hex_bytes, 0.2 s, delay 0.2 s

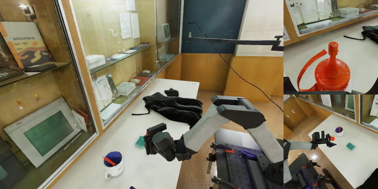R 1 581 536, -48 28 83, 87 4 49, 49. Camera 707, -3 46 89, 100 7 0

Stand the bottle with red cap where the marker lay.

7D680480F8008008007B9
